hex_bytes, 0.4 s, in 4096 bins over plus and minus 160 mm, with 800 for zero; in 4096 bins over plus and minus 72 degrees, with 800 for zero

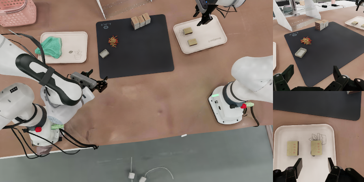R 351 931 673, -25 97 -7, -28 0 96, 61. L -210 919 332, 39 50 77, 89 0 -45, 88. Camera 1040, -1 97 25, 100 1 0

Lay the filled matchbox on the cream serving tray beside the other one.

7E67EC6F68068037F9001800800800800800800000
